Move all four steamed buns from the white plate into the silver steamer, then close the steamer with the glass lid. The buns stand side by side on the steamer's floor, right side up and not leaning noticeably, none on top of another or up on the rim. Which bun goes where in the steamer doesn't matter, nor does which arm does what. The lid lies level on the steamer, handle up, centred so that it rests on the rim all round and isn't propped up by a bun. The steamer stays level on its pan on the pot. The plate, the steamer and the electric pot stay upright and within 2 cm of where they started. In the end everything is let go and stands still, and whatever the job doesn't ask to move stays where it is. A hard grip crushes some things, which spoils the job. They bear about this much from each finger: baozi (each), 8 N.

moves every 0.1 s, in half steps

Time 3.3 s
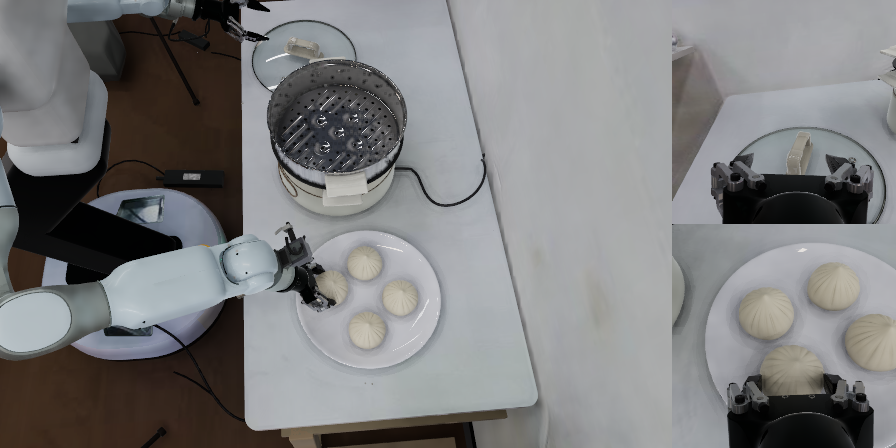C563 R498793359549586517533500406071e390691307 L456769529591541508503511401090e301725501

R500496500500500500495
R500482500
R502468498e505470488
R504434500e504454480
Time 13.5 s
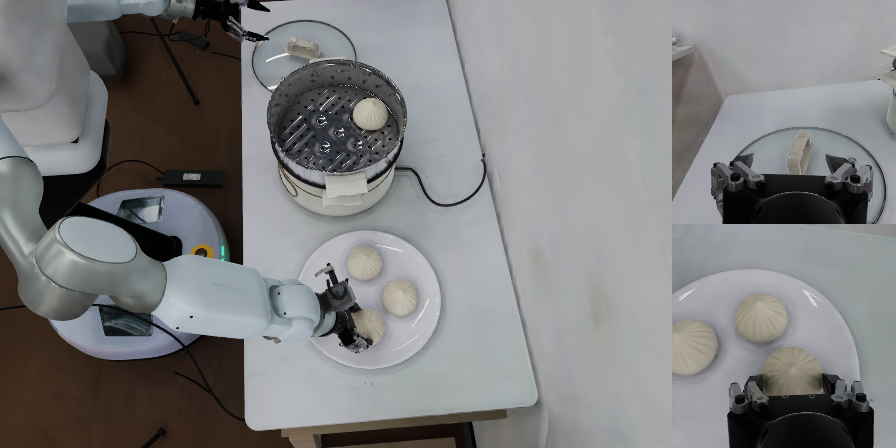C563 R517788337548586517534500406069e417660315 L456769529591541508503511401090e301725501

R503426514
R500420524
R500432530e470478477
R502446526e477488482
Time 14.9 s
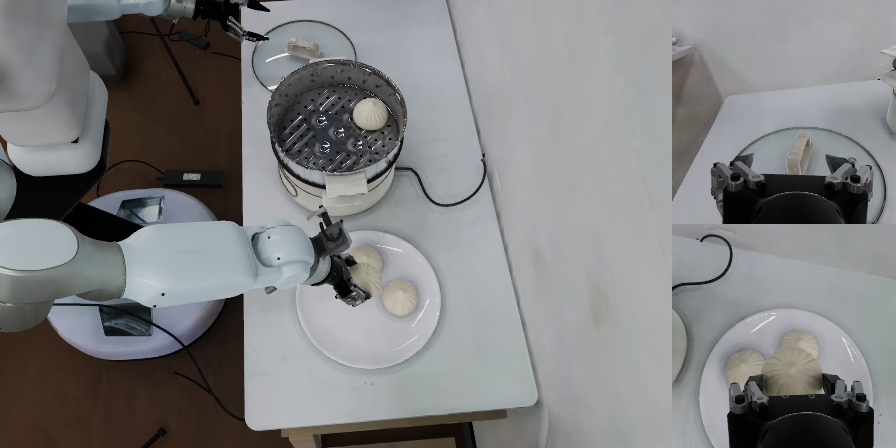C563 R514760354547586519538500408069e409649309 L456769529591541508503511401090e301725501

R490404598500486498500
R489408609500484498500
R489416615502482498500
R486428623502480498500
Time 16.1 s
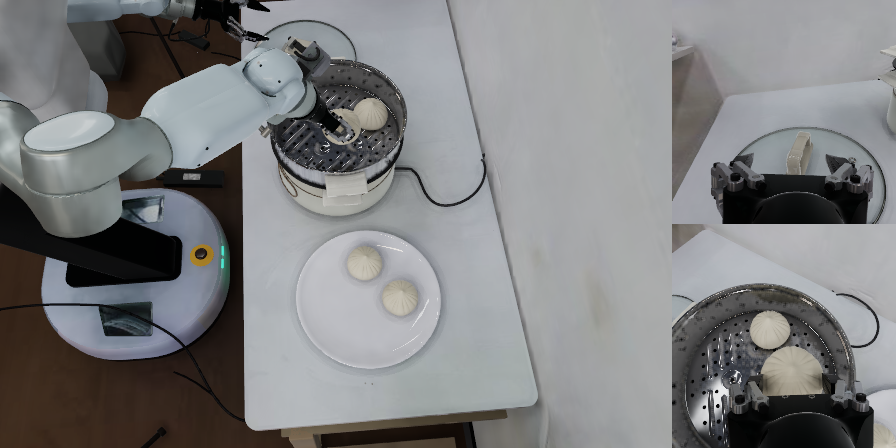C563 R502734428538585535567501426069e429633333 L456769529591541508503511401090e301725501

R475504636496486500500
R479514629498492500500
R476530622
R479556589
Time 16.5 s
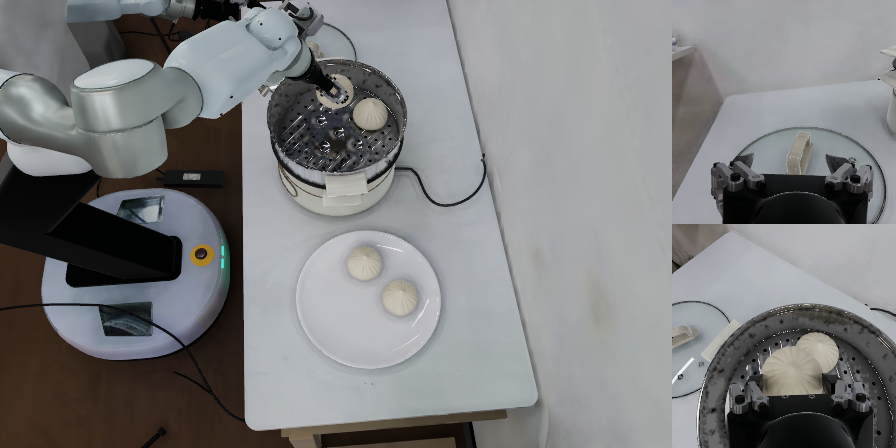C563 R499738451538585536569500428069e439633350 L456769529591541508503511401090e301725501

R483574565
R492580529e522534546
R493578511e515532531
R496564502
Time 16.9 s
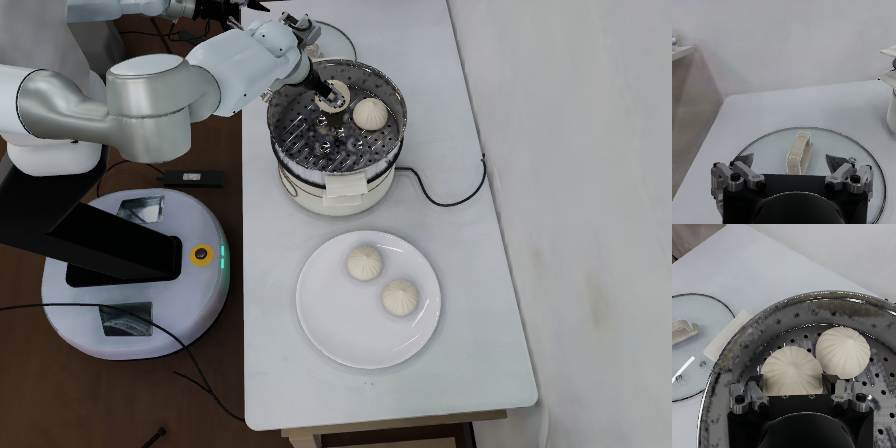C563 R498752457537585536570500429069e443640358 L456769529591541508503511401090e301725501

R494554502
R496538502
R498528500
R500514502500500500521
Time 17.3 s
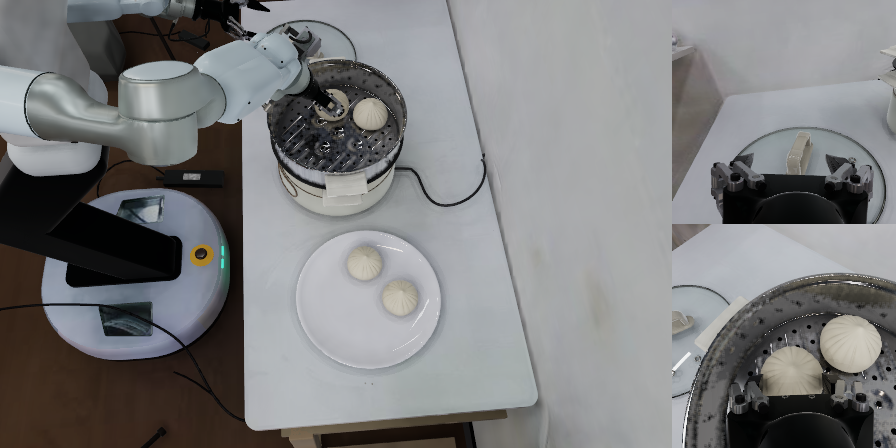C563 R498758457537586536570500429072e444644360 L456769529591541508503511401090e301725501

R498508502500500500521
R498504500500500500515
hold
hold
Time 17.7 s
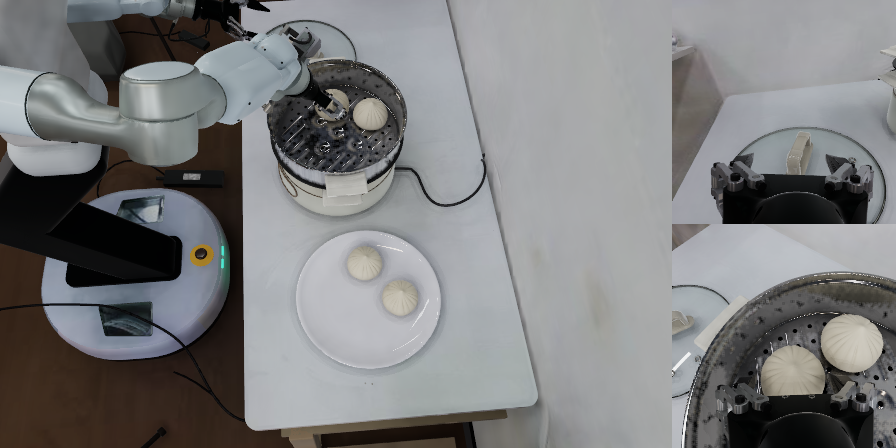C563 R498759457537585536570500429089e444644360 L456769529591541508503511401090e301725501

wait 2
R498486500
R500470500
R504434502
R504410500
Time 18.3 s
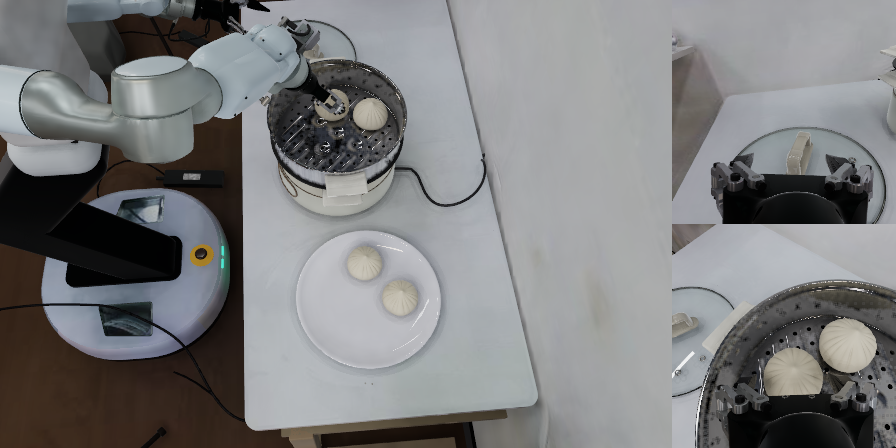C563 R497751457536586536570500429089e443639358 L456769529591541508503511401090e301725501

R510392481
R511390459
R519414417502504498500
R523442388502508498500
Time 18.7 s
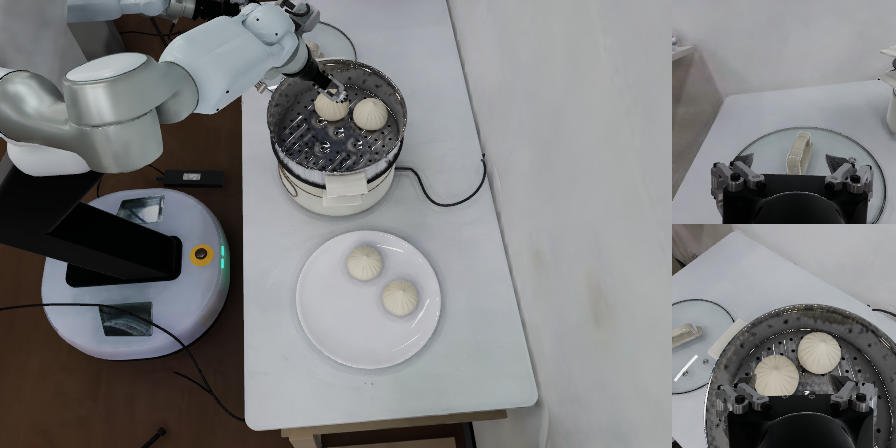C563 R498734446537586536570500428089e436629347 L456769529591541508503511401090e301725501

R523474363500514500500
R522488359502516500500e441484413
R520496357502516500500e438490419
R522494355500518498500
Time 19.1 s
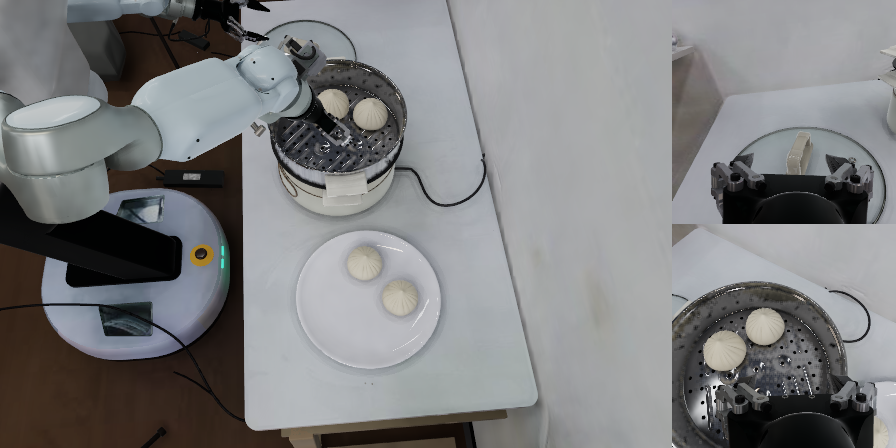C563 R503732418541586532562499422089e425627330 L456769529591541508503511401090e301725501

R520498359500520500500
R517500361502520500500
R519520363502520500500
R519538365502522500500
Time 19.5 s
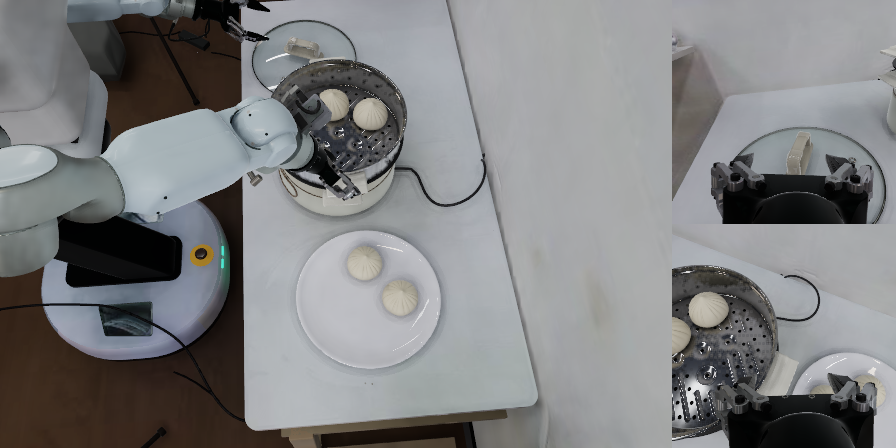C563 R506734391545585526552499414089e414631317 L456769529591541508503511401090e301725501

R513572385502522500500e478524472
R510598402502520502500e497530488
R500624430498516504500
R500634454500516502500
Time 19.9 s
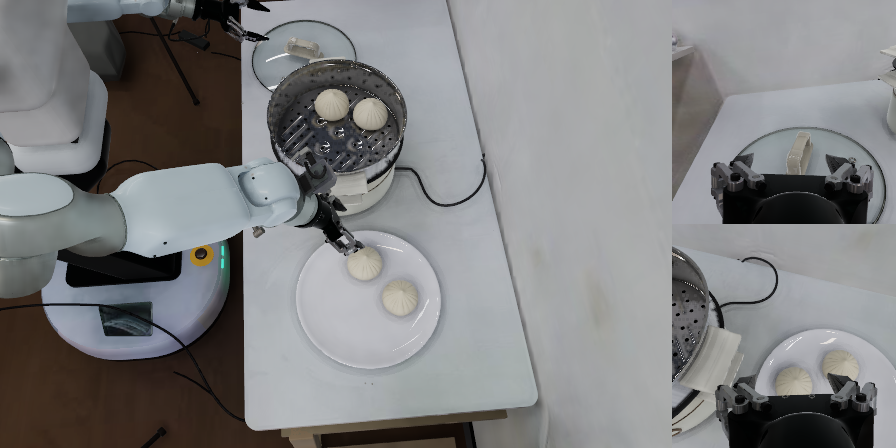C563 R510754374549584521540500408089e414638315 L456769529591541508503511401090e301725501

R490634477500512504500
R491624489498510504500
R492594499498506504500e527560514
R494570503e515552507
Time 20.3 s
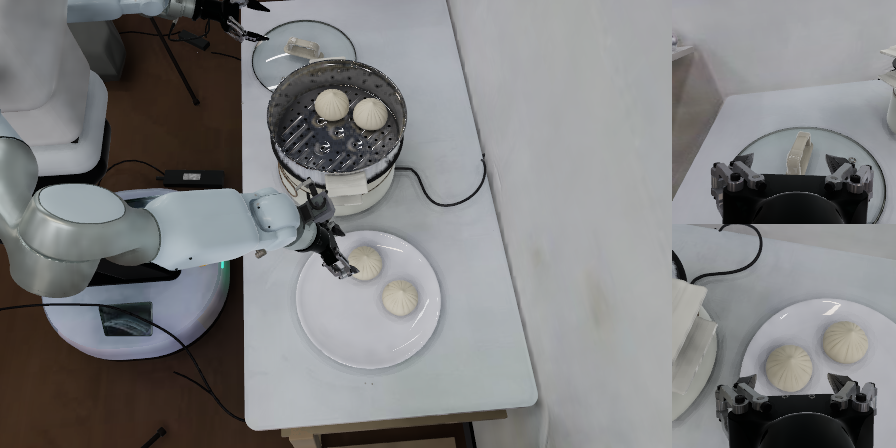C563 R509775371549585517534499406089e420648318 L456769529591541508503511401090e301725501

R500534502
R498514500
R504498504
R502498504
R502498504
R502498504
